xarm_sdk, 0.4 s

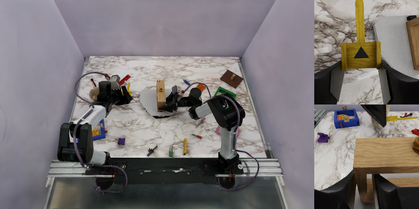R 315 19 103, -3 100 2, 100 3 0, 26. L 370 214 96, 73 -39 -57, -16 -90 41, 56. Camera -162 46 951, 50 -1 -87, -1 -100 1
right.set_servo_cartesian([314.6, 18.7, 103.4, 11.9, -89.0, -100.2])
right.set_gripper_position(272)
left.set_servo_cartesian([370.3, 214.4, 95.5, 144.4, -45.8, 16.9])
left.set_gripper_position(576)

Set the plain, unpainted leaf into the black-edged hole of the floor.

right.set_servo_cartesian([314.4, 18.1, 102.5, -55.9, -88.6, -32.3])
right.set_gripper_position(292)
left.set_servo_cartesian([368.2, 212.3, 95.9, 144.4, -45.7, 16.9])
left.set_gripper_position(464)
